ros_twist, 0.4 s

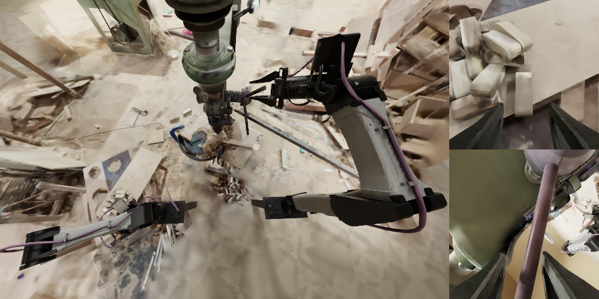R 353 -101 418, 27 92 -29, -64 -5 -76, 36. L 35 610 -177, 55 49 -67, 67 -74 1, 46. Camera 50 1 713, 35 -2 -94, -4 -100 0

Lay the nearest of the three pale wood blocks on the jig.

right_twist: {linear: {x: 0.000, y: 0.000, z: 0.000}, angular: {x: 0.00, y: 0.00, z: 0.00}}
right_gripper: {position: 0.036}
left_twist: {linear: {x: -0.012, y: -0.007, z: -0.062}, angular: {x: 0.00, y: 0.00, z: 0.00}}
left_gripper: {position: 0.046}
